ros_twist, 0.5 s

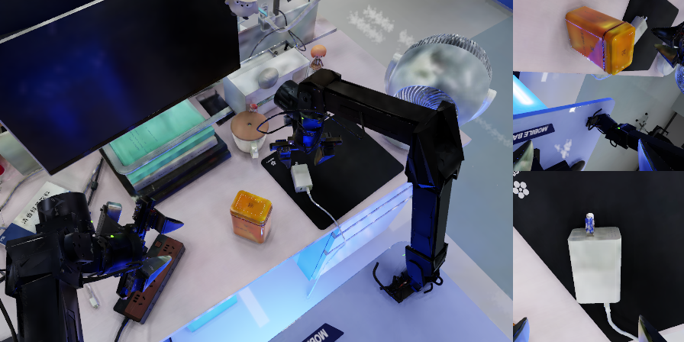R 353 -238 95, -5 5 -100, -45 -89 -2, 67. L 281 124 255, 3 -69 -72, 37 -66 65, 61. Camera 14 131 858, 43 -29 -85, -56 -83 0

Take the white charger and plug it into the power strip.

right_twist: {linear: {x: 0.006, y: -0.009, z: -0.013}, angular: {x: -0.04, y: -0.01, z: 0.02}}
right_gripper: {position: 0.068}
left_twist: {linear: {x: 0.000, y: 0.000, z: 0.000}, angular: {x: 0.00, y: 0.00, z: 0.00}}
left_gripper: {position: 0.062}
